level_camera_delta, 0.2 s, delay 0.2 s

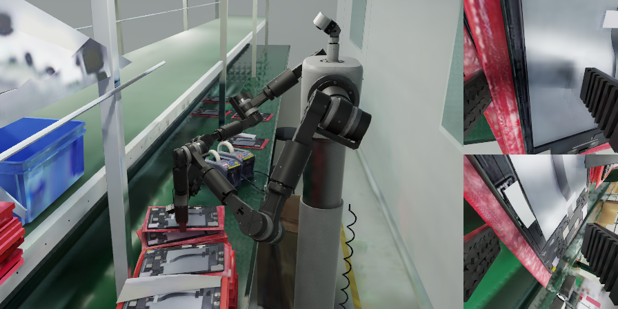R -196 772 1598, -33 62 -71, -24 -79 -57, 63. L -171 783 1445, -1 97 26, -7 -26 96, 65. Camera 930, 0 34 94, 100 0 0

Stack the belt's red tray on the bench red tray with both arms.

R497501484498500500497 L496504490500500500495
